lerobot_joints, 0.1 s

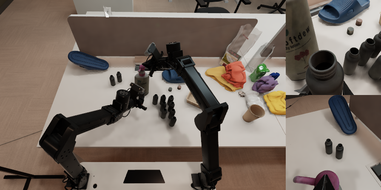R joints 20 125 131 -39 -40 -25, 513 2 276, 36 82 -44, 91 -40 0, 0. L joints -33 97 55 18 2 2, 405 18 134, 71 -55 -44, -61 -80 3, 30. Camera -85 21 863, 57 -2 -82, 0 -100 2
{"right_j1.pos": 20.1, "right_j2.pos": 125.2, "right_j3.pos": 131.2, "right_j4.pos": -39.2, "right_j5.pos": -40.4, "right_j6.pos": -24.9, "right_grip.pos": 0, "left_j1.pos": -32.6, "left_j2.pos": 97.3, "left_j3.pos": 54.6, "left_j4.pos": 17.8, "left_j5.pos": 2.3, "left_j6.pos": 2.2, "left_grip.pos": 35}

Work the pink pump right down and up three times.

{"right_j1.pos": 20.1, "right_j2.pos": 125.2, "right_j3.pos": 131.2, "right_j4.pos": -39.2, "right_j5.pos": -40.4, "right_j6.pos": -24.9, "right_grip.pos": 0, "left_j1.pos": -35.1, "left_j2.pos": 100.8, "left_j3.pos": 52.1, "left_j4.pos": 26.2, "left_j5.pos": 3.5, "left_j6.pos": 3.5, "left_grip.pos": 0}
